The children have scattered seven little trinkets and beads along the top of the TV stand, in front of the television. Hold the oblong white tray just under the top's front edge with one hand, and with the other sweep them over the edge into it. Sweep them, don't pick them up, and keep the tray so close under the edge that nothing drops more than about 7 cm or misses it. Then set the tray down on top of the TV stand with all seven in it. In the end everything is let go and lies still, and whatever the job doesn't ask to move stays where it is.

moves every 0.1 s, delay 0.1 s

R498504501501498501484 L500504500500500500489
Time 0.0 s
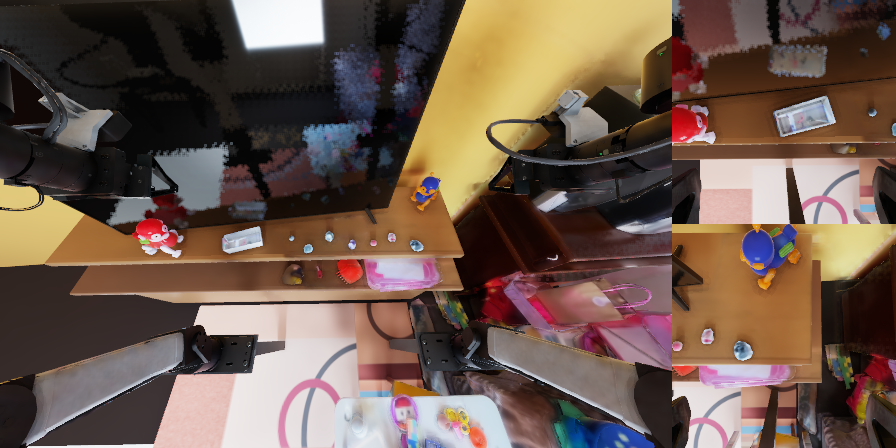C558 R587567315498589545600501503098 L411566312500589546600499502098

R497508502502495501484 L500508500500499500489
R491521506505486503477 L499520500502497499484
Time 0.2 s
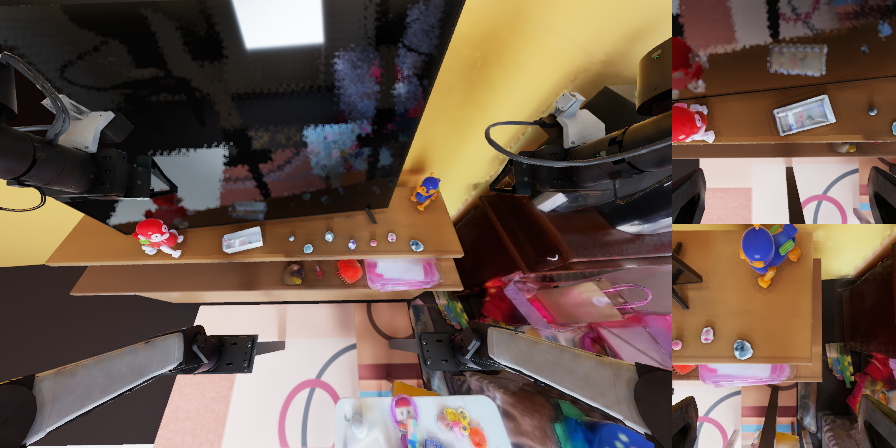C558 R587569315498590544600501503087 L411567312500589545600498503090

R484530508508478505484 L499529499504495498489
R479538507510471507477 L499536495504494497484
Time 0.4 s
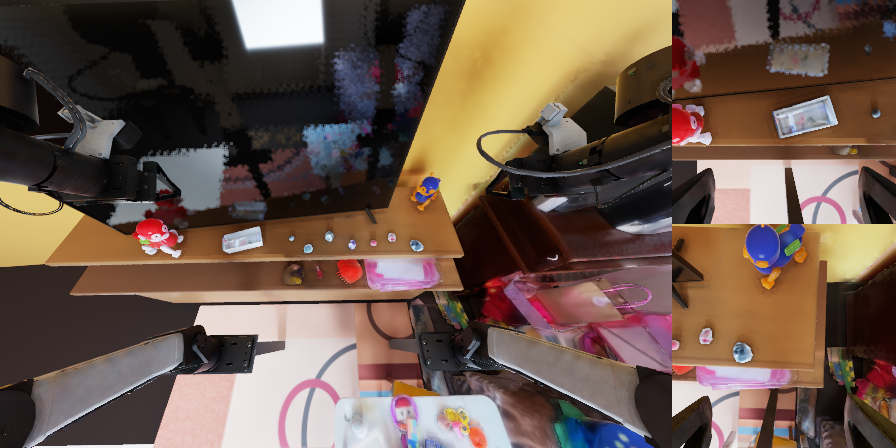C558 R586574317494589545600502509071 L411572313500589545600498504080

R475541508512466509484 L499539495504494497489
R472541508513463510478 L499541496503493496484
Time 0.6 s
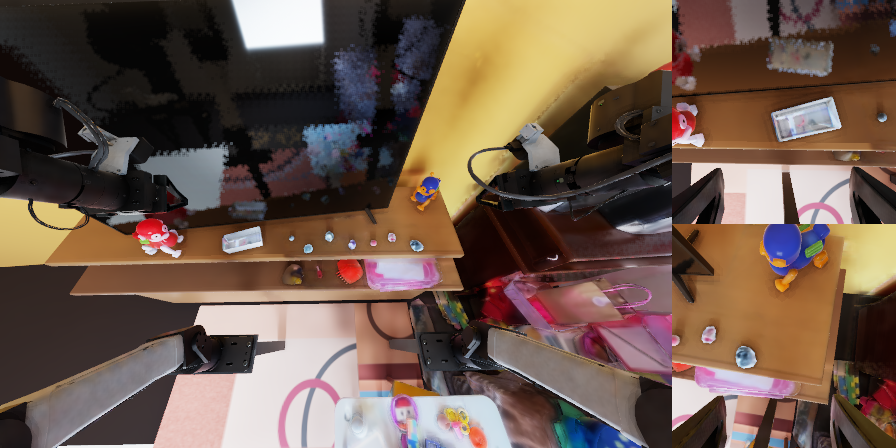C558 R584583319485587546597505522056 L411579313500588547600497506069

R470540509514462510484 L498542496503492496489
R469539510514462510477 L498542497504492495484
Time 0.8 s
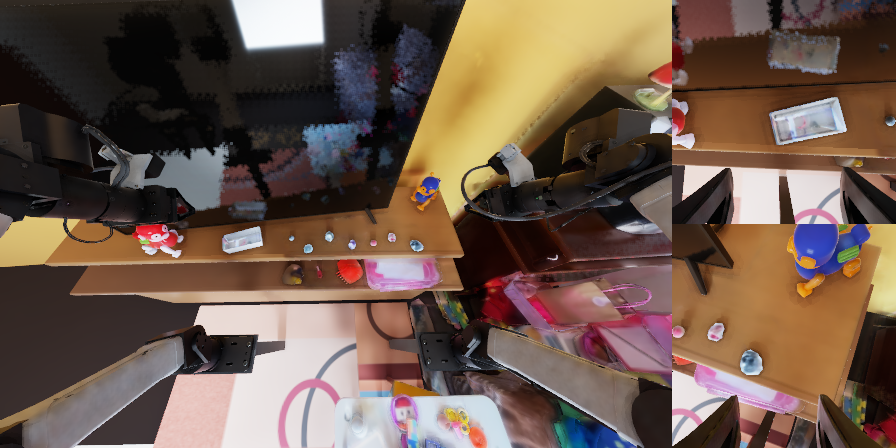C558 R581591320473584547592508538041 L411587313499588548599496509059

R470542511513462511484 L498542496504492495489
R471545511513462511479 L498542496504492495484
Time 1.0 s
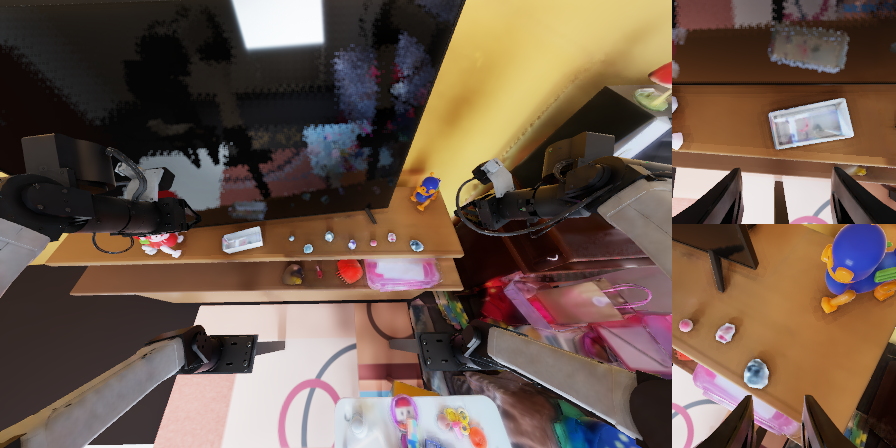C558 R578599322461580545583509555025 L410596312499587550599494513049

R473543511514462511486 L498542497504492495489
R473542510515463511487 L498542497504492495491
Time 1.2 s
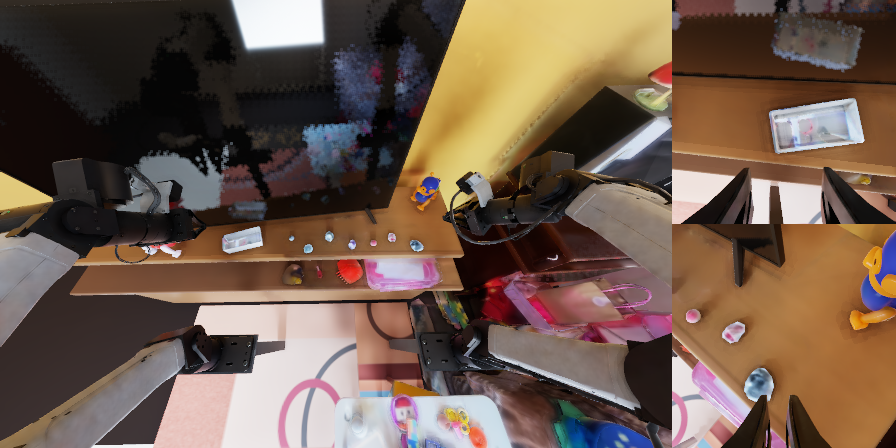C558 R574609324449577539571512569009 L410604312498586551598492517038

R474541511517463512494 L499542497503492495500
R474540511517464512500 L499541497503492495500
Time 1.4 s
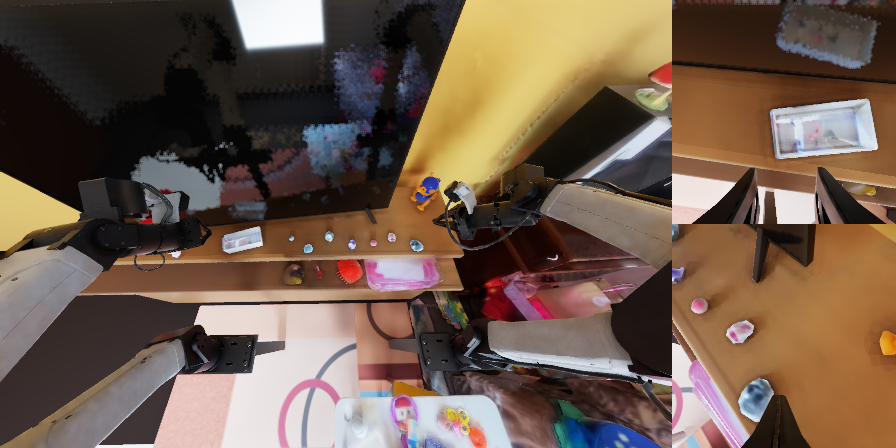C558 R571618326439572532557512581000 L410612312497585553597490521033

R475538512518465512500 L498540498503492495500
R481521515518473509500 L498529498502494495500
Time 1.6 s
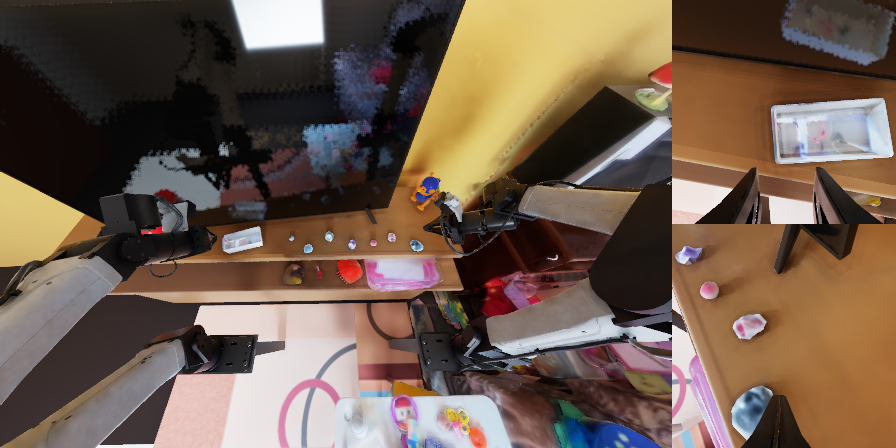C558 R567628325429567522542515590000 L410619312497584555596488524032

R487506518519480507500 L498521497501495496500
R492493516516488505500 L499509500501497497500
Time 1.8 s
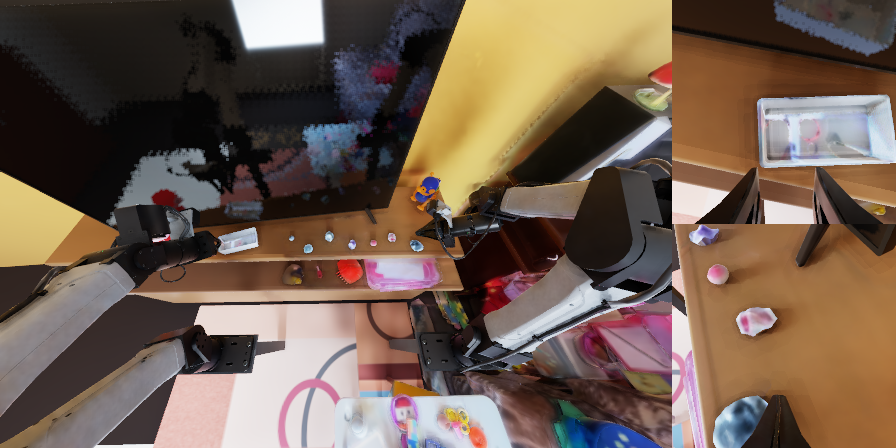C558 R565634326424563515529511595000 L409625311497584555595486527032

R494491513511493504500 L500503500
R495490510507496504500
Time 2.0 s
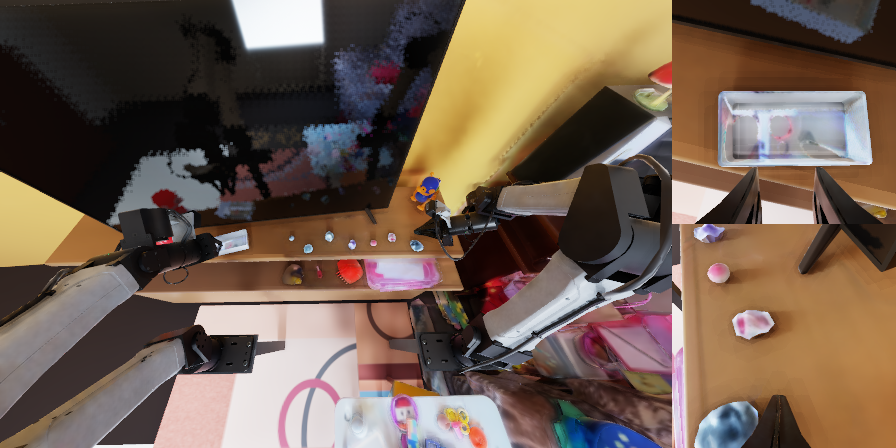C558 R564634327422561515523506597000 L409626311496584554595486528032

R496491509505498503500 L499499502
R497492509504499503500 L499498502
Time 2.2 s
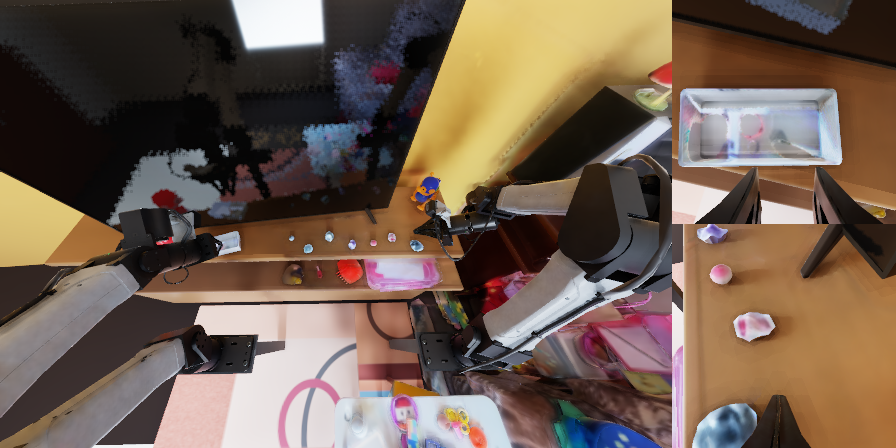C558 R564634327422561515522504598000 L409626311497584554595485529032

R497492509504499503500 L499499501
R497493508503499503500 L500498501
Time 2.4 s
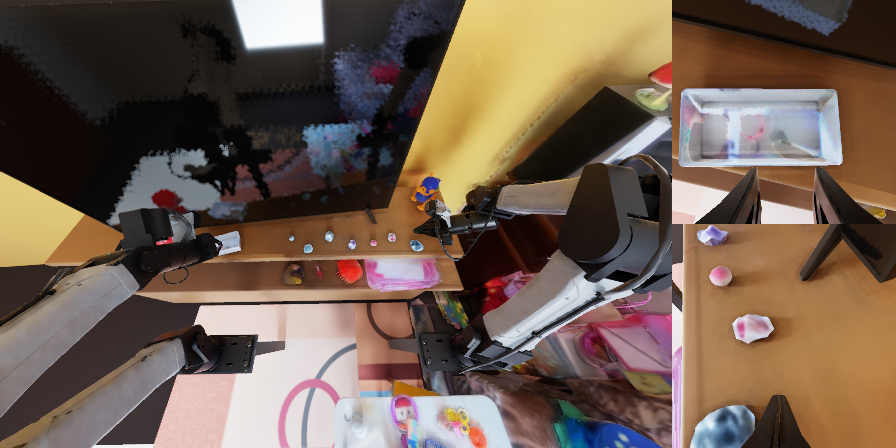C558 R564633328422560515521503598000 L409626311497584554595485529032

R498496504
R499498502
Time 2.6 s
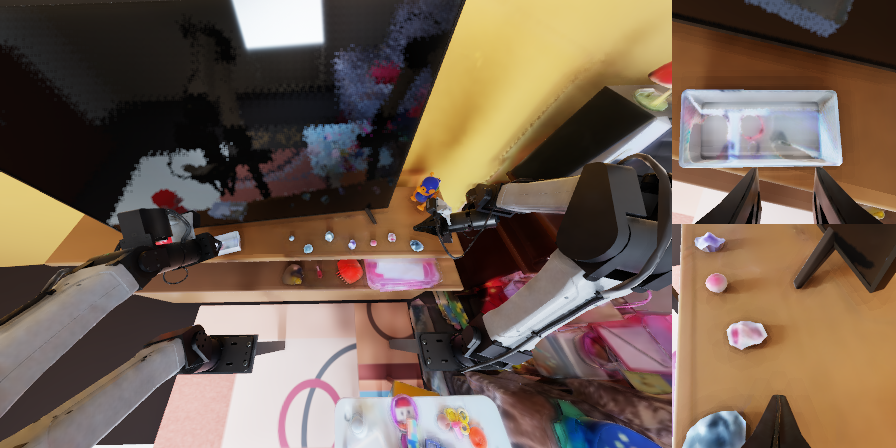C558 R563632329421559516520501598000 L409626311497584555594484529032

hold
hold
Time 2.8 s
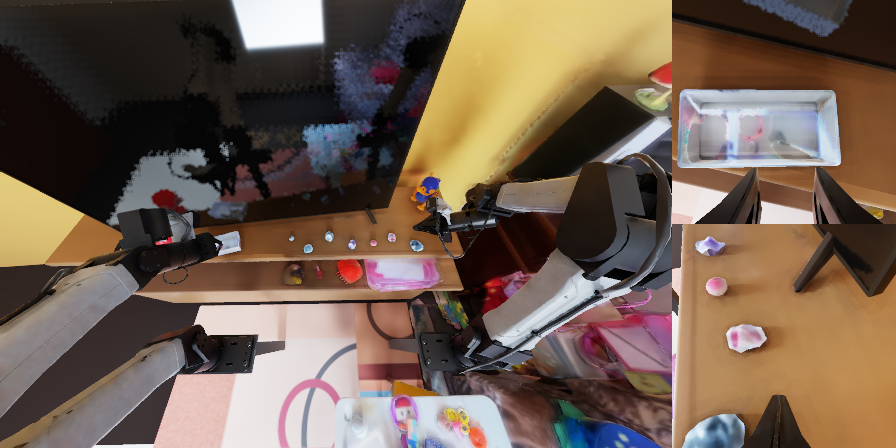C558 R563632329420558516520501598000 L409626311497584555594484529032

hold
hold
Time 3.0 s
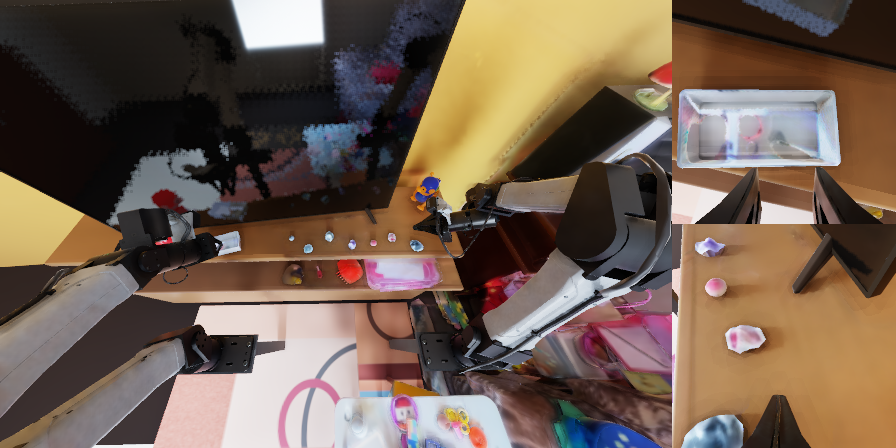C558 R563632329420558516520501598000 L409626311498584555594484529032

hold
L491499504501500500540
L483499508501500500540
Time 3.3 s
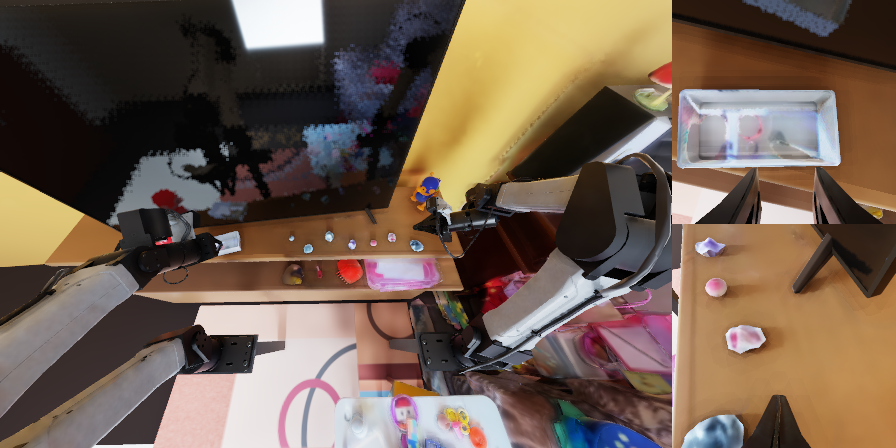C558 R563632329420558516520501598000 L409626311497583555594484529042

L470500514500500501540
L462498520500502501527
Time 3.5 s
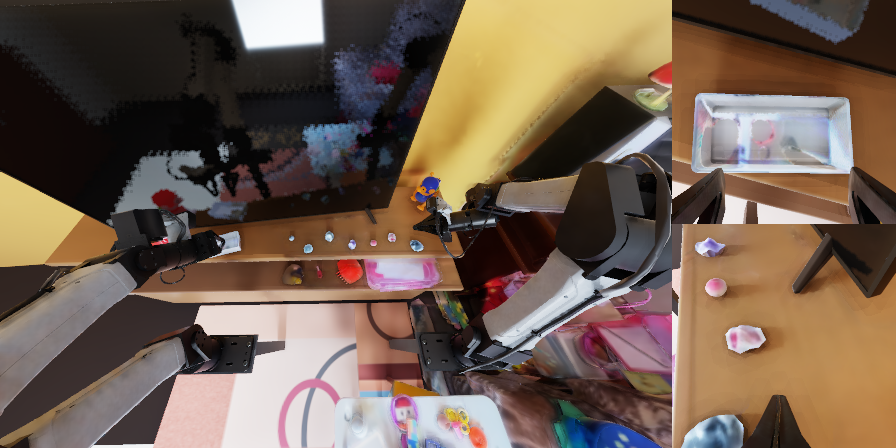C558 R563632329420558516520501598000 L405628311497584554593483532076

L471494521502503502515
L485495517503505503500
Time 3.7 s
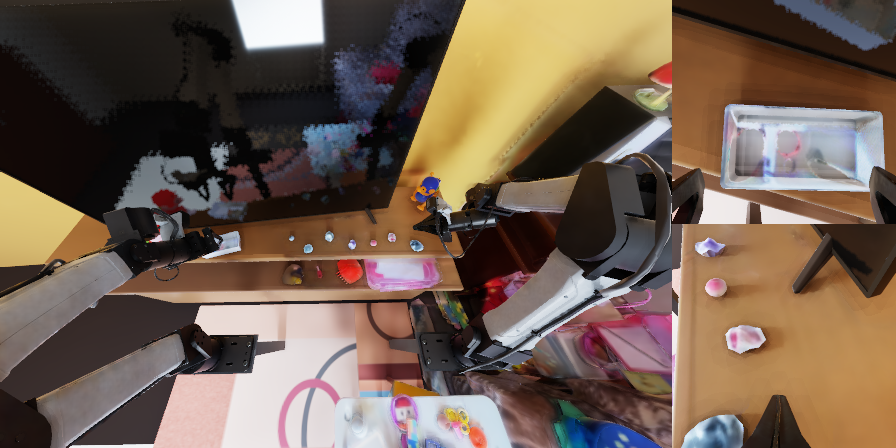C558 R563632329420558516520501598000 L399629313496585553592483535096

L498507512503505502500
L501518511502504502500
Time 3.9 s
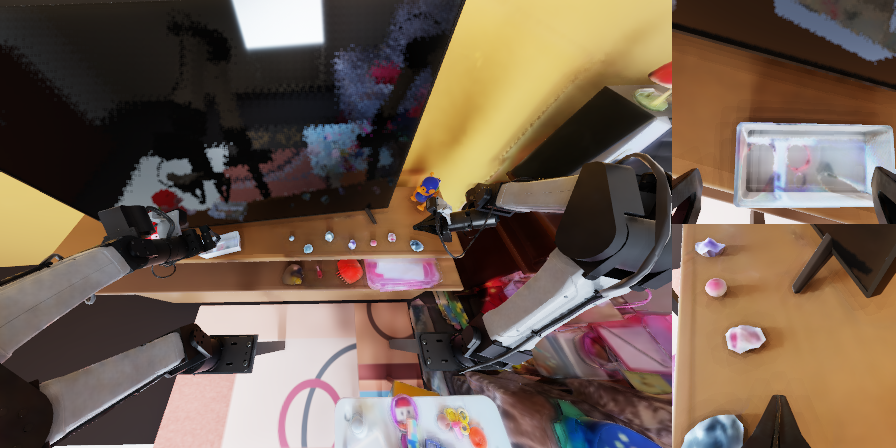C558 R563632329420558516520501598000 L397629315496583555593483533097

L505529504499503500500
L510537497496503499500
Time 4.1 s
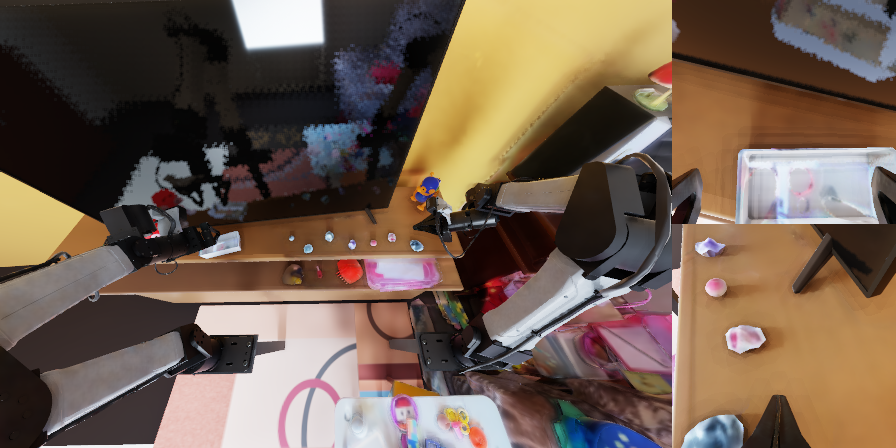C558 R563632329420558516520501598000 L396631318495581558593484532097

L509527497496502499500
L508518497496502499500
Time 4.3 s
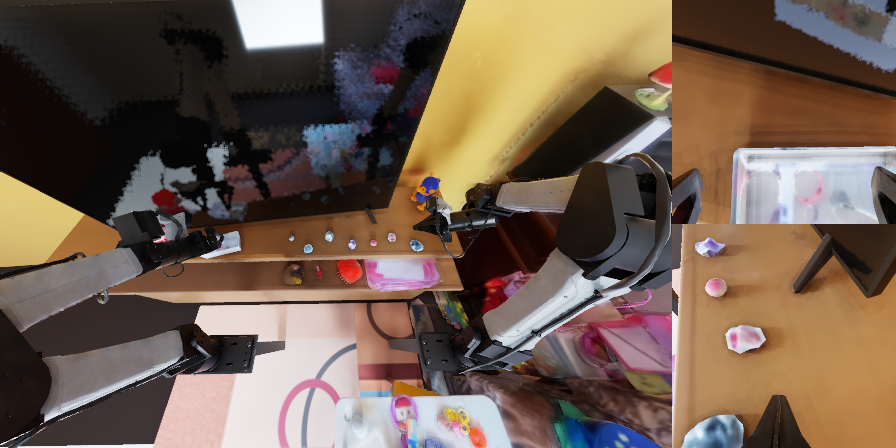C558 R563632329420558516520501598000 L396636318495582557594484531097

L505510498498501500460
L504508499498501500460
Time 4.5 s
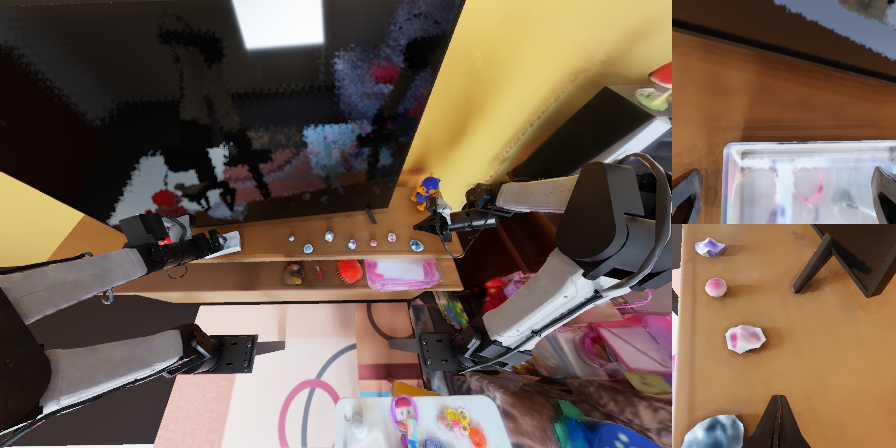C558 R563632329420558516520501598000 L397638317496582557594483531087

L504509498497501500460
L504509498498501500460
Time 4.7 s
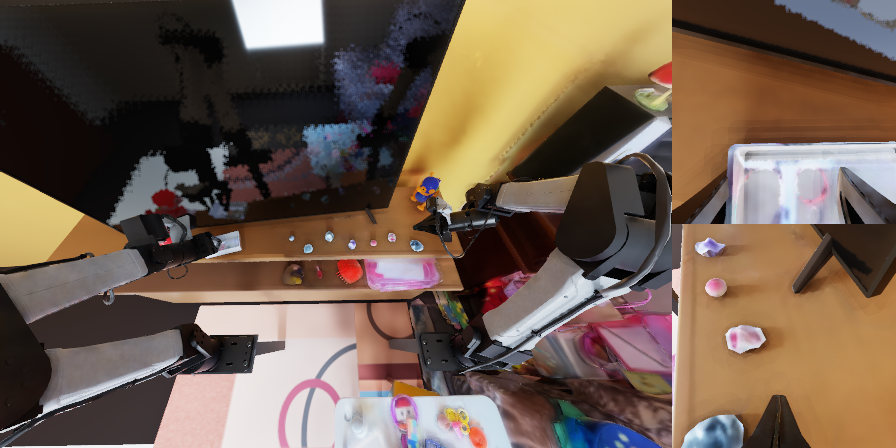C558 R563632329420558516520501598000 L397638317496582557594483531052

L504508499498501500460
L504508498497501500472
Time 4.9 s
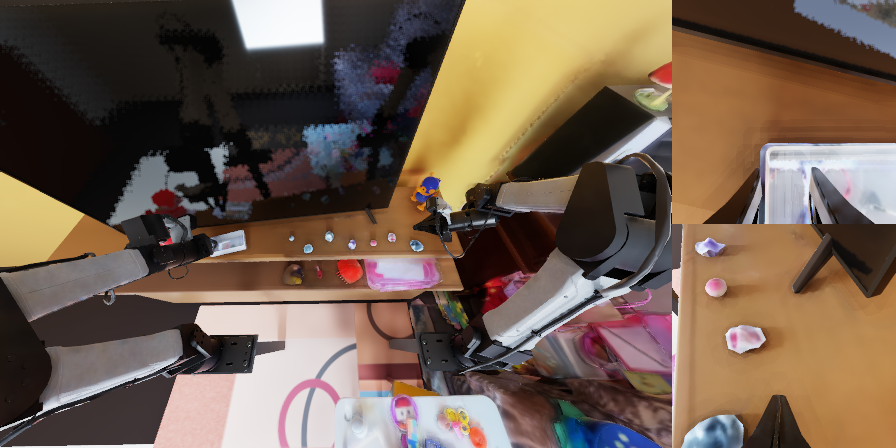C558 R563632329420558516520501598000 L397639317496582557594483531019

R500501499 L504506498497501500489
R501501499 L503506499
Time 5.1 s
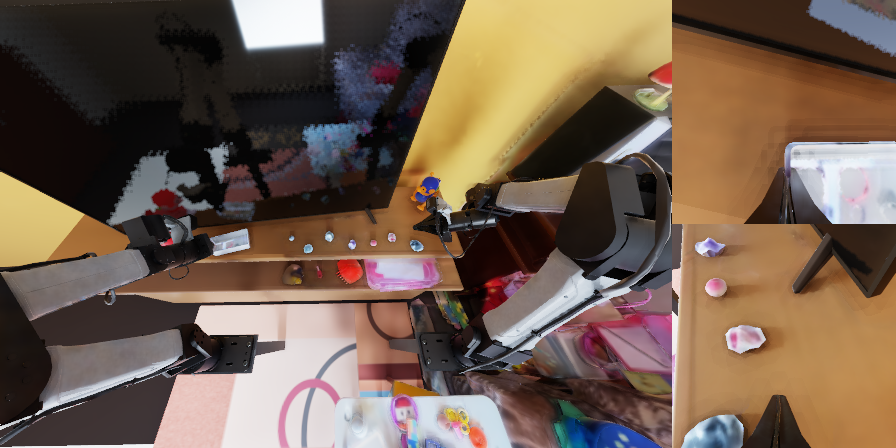C558 R563632329420558516520501598000 L397639317496582557594483531002

R505507497 L503506499
R509514495 L503506498
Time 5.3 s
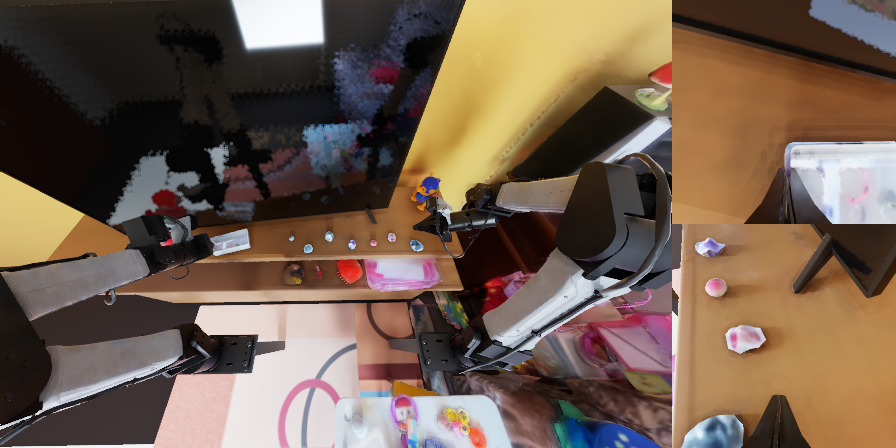C558 R563632329420558516520501598000 L397639317496582557594483531002

R508521495 L502505498
R507526495 L502505498
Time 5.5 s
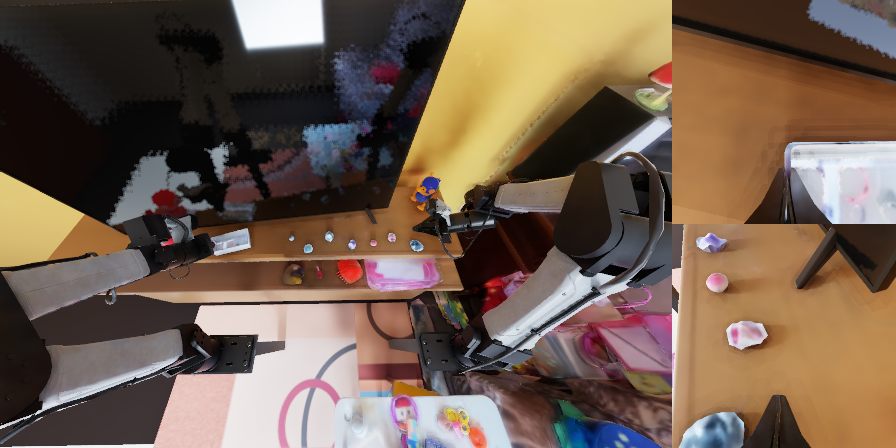C558 R564634329420558515519502598000 L398639318496582557594483531002

R504524495 L502499498
R502522493 L502494498
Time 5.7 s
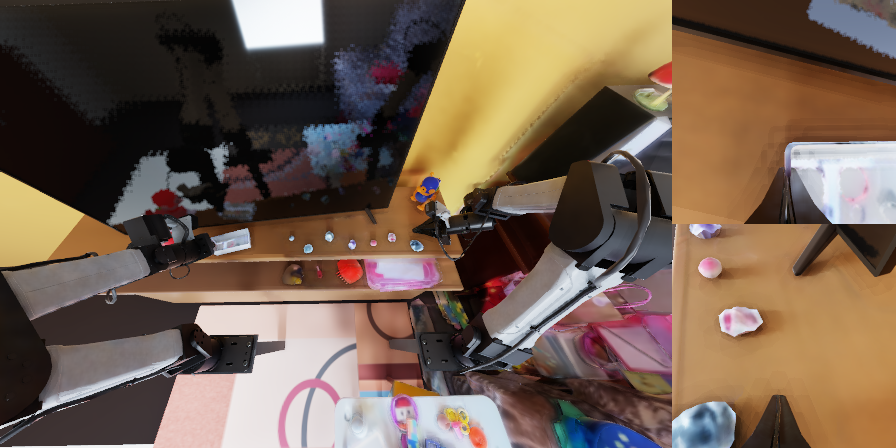C558 R565638330420558515519501598000 L398639318497582557594483530002

R501517491 L505479499
R501514491 L508465500
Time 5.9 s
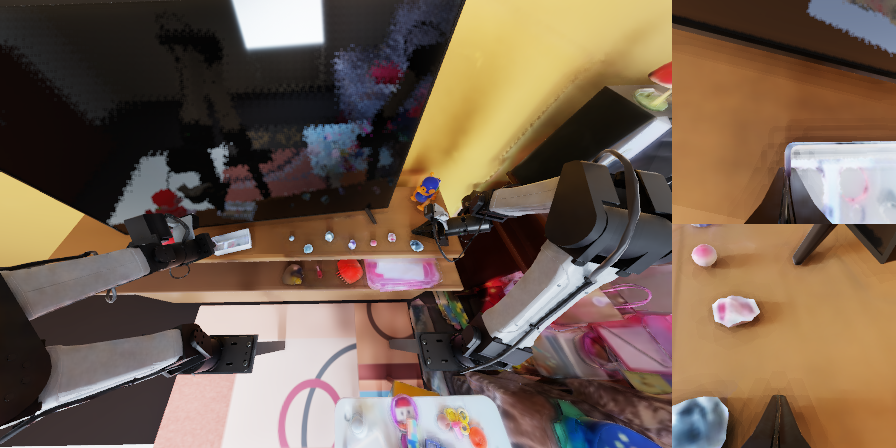C558 R565640330420558515519500598000 L399639317498584555594483530002

R501510491 L504464505503499502498
R501510491 L497464514508498503498
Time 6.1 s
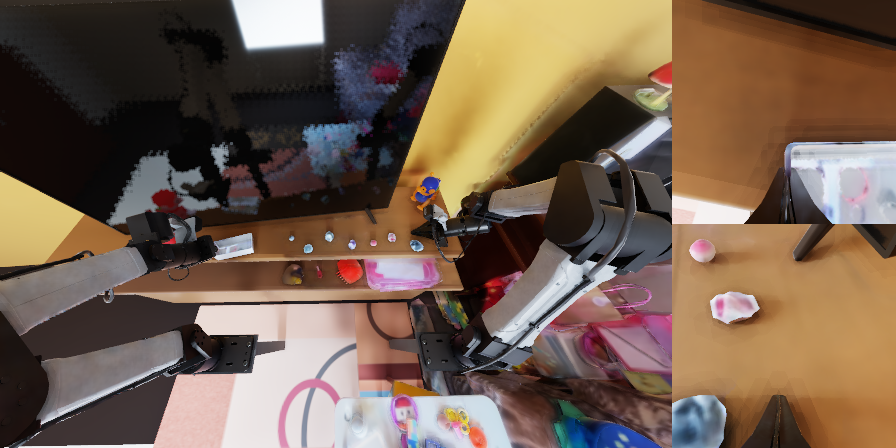C558 R565641330420558515519500598000 L402637314500587549594483529002

R501510491 L494471515508497503498
R501510491 L494478511507498502498
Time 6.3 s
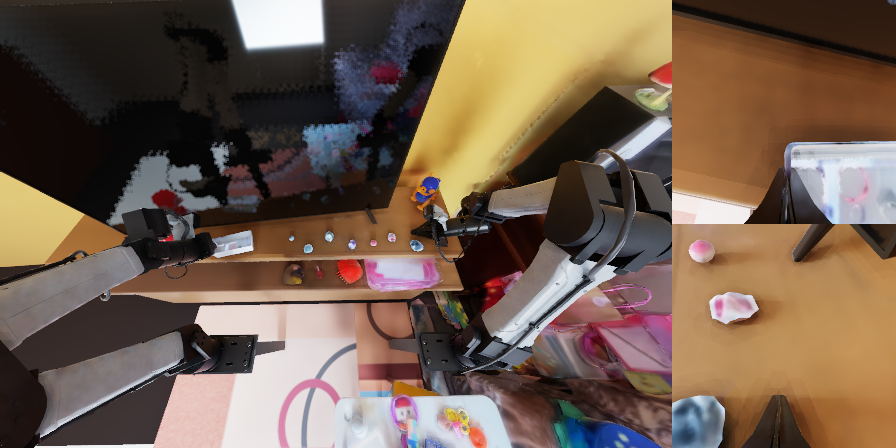C558 R565641330420557516519500598000 L403635314499586551594484529002

R501510491 L494479511506498502498
R501510490 L494479511506498502498
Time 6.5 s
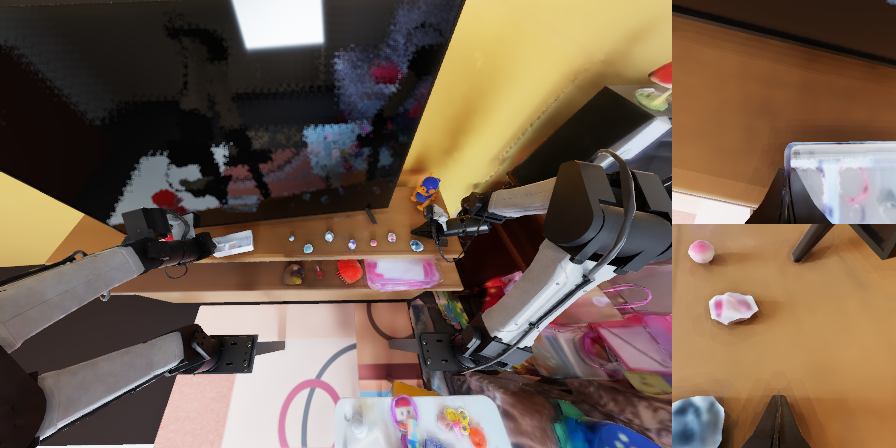C558 R565641330419557516519499598000 L403634314499586551594484529002

R501510491497500499500 L494479512507498502498
R501509491496500498500 L493479513507498502498
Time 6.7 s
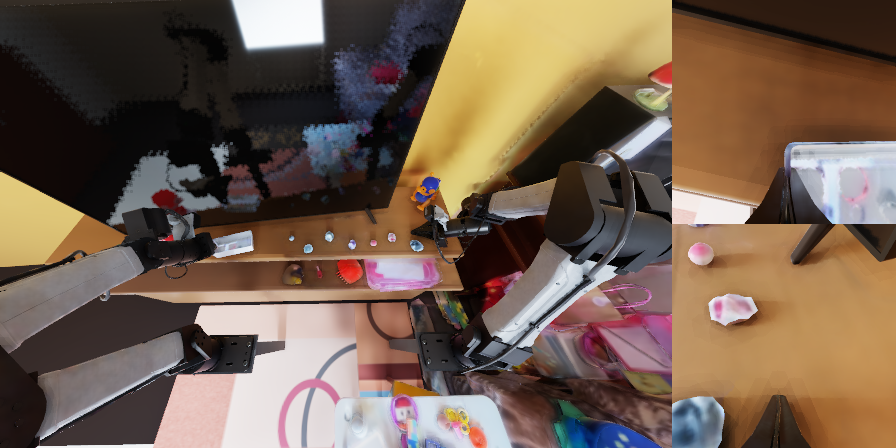C558 R565641330418555517520499598000 L403634314499586551594484530002

R501509493497500497500 L494483510506498502498
R501509493497500497500 L497490506503499501498
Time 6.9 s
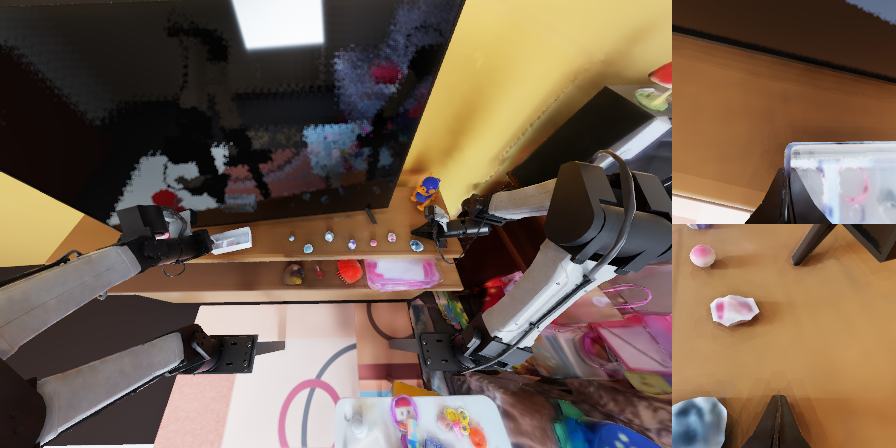C558 R565641330418555518520499598000 L402631316497584554594484530002

R501508493496499497500 L499496502
R501509493496499496500 L499498501
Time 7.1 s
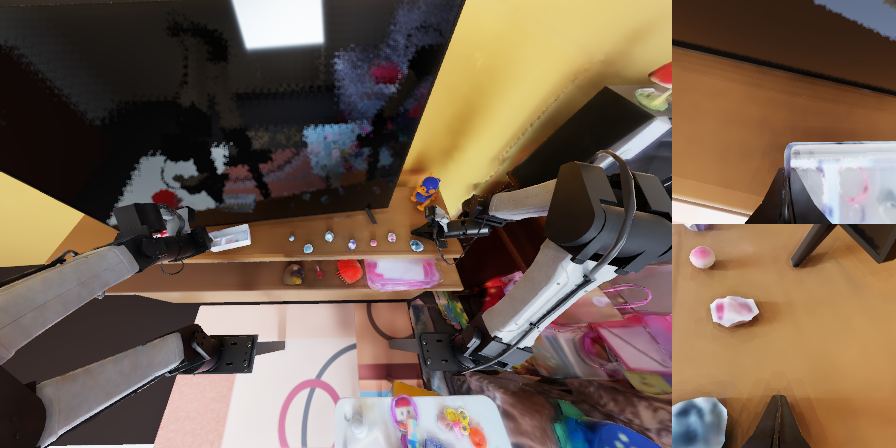C558 R565641330418554518521499598000 L402629317497583555594484530002

R502509494497499496500
R502509494496499496500
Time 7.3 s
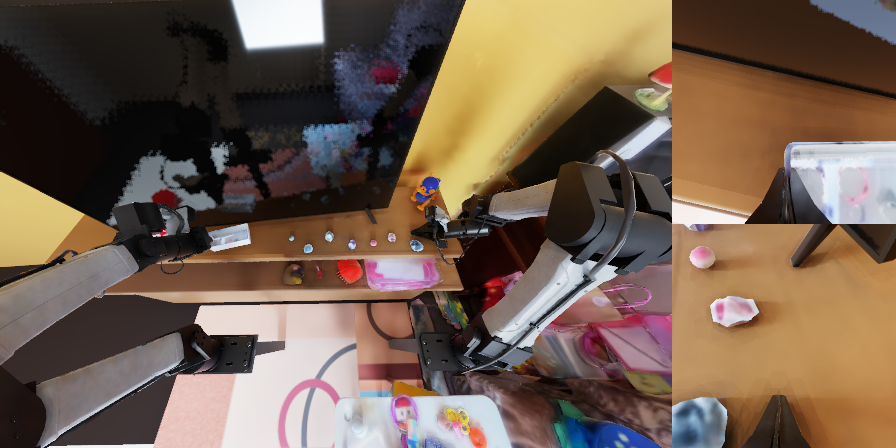C558 R565641330418554518521499598000 L401629317497583555594484530002

R502508494497499496500
R502508494497499496500
R502508494497499496500
R502508494497499496500
R502504494496499496500 L506501498
R502499494496499496500 L512501497
R503486495497499496500 L533501489501501500498
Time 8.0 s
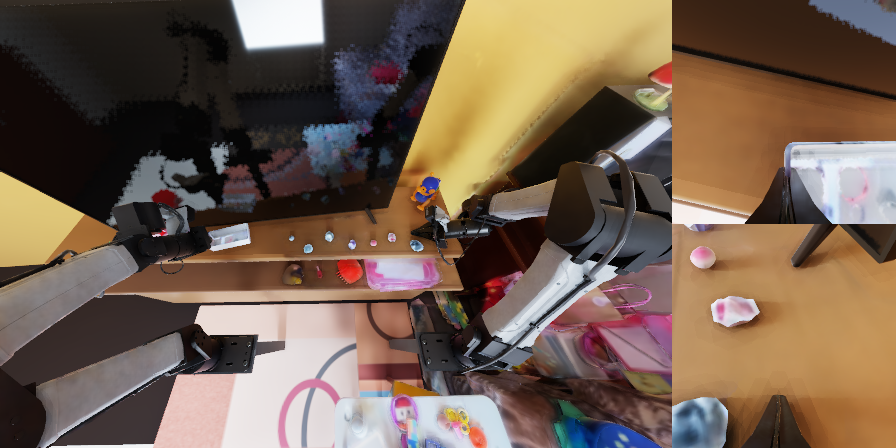C558 R564641329418554518521500598000 L402628318496583556594484530002

R504473498499499496500 L552505480500501499498
R504468504503499495500 L565511470499501498498
